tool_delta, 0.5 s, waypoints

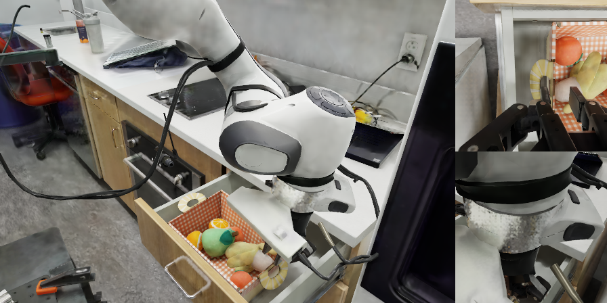R 89 497 447, -13 98 14, -64 -19 75, 28. Camera 695, 0 51 86, 100 0 0

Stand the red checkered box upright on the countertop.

R488499564497500498499
